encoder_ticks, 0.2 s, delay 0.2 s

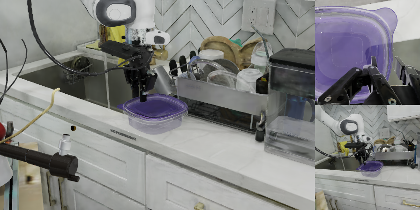R joints 10 -10 -9 -139 -3 129 -22, 461 7 68, -2 -2 -100, -42 91 0, 34. Camera 164 -1197 557, 26 88 -39, 96 -28 0
2162,1935,1949,466,2019,3512,1796,34

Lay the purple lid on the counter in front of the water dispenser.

2165,1930,1950,448,2028,3540,1813,0
